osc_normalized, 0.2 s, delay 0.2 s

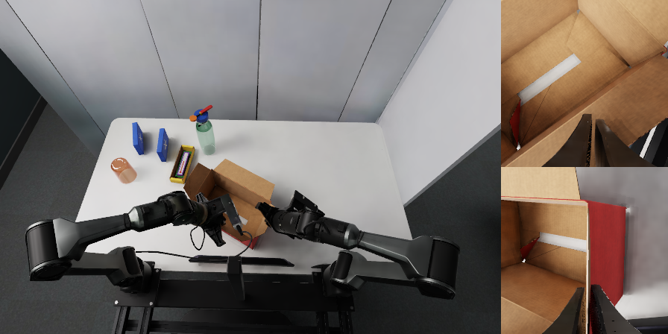R 146 -97 163, 38 36 -85, -38 -78 -50, 3. L 133 50 170, 19 -35 -92, -89 -46 -1, 0. Camera -158 -40 978, 51 1 -86, 2 -100 0

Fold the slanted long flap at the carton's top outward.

[0.000, 0.000, 0.000, 0.000, 0.000, 0.000, 1.00, -0.005, 0.003, -0.099, 0.093, 0.039, -0.007, 1.00]
